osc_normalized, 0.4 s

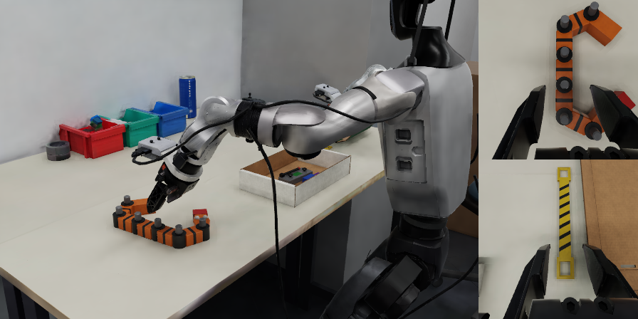R 360 -261 59, 69 0 -73, 1 -100 1, 39. L 316 401 76, 56 6 -82, 12 -99 1, 51. Camera -319 966 478, 58 -73 -35, -78 -62 0

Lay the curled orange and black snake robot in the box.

[0.000, 0.000, 0.000, 0.000, 0.000, 0.000, 0.05, 0.083, 0.009, -0.137, 0.000, 0.000, 0.000, -0.25]
